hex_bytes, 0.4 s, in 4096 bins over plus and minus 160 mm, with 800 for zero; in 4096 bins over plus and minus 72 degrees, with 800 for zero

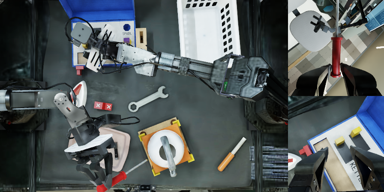R -196 757 206, -64 71 30, 44 2 90, 44. L -95 517 -183, 44 15 -89, 71 -66 24, 16. Camera 857, -1 100 4, 100 1 0

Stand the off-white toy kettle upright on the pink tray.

80A7FE7F38008008004E173456765DAA688DB46FFF
